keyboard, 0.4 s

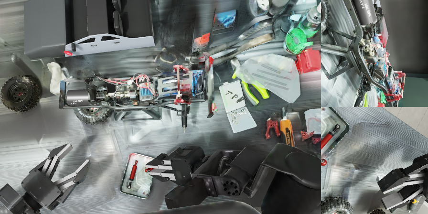R -59 731 38, -78 62 9, -27 -46 85, 11. L -237 732 62, 61 26 75, 77 -1 -63, 50. Camera 852, -6 97 23, 100 7 0

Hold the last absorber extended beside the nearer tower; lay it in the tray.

R> a11 f14 s8 i2 q9 l8 x11 L> f1 s1
